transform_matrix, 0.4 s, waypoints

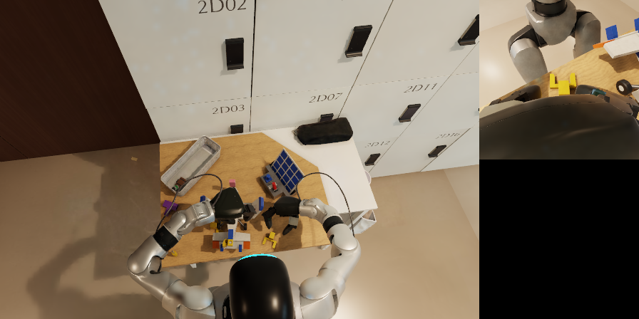R 246 -101 73, -68 36 -64, 47 88 0, 40, tips -30 59 131, -30 106 127, -56 43 54. L 249 23 203, -8 -26 -96, 17 -96 24, 25, tips 7 67 130, 3 98 132, 43 42 58. Camera -32 39 1115, 47 -3 -88, -7 -100 0
right matrix: -0.561 0.467 -0.683 0.246 0.298 0.884 0.360 -0.101 0.772 -0.002 -0.635 0.073; gripper: 0.040; thumb: -0.030 0.059 0.131; index: -0.030 0.106 0.127; middle: -0.056 0.043 0.054
left matrix: 0.983 0.167 -0.083 0.249 0.140 -0.956 -0.258 0.023 -0.122 0.242 -0.963 0.203; gripper: 0.025; thumb: 0.007 0.067 0.130; index: 0.003 0.098 0.132; middle: 0.043 0.042 0.058

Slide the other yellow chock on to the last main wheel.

right matrix: -0.579 0.444 -0.684 0.246 0.285 0.896 0.340 -0.101 0.764 0.001 -0.645 0.073; gripper: 0.037; thumb: -0.031 0.058 0.131
left matrix: 0.806 0.573 -0.148 0.260 0.461 -0.764 -0.452 0.096 -0.372 0.296 -0.880 0.206; gripper: 0.031; index: 0.003 0.097 0.131
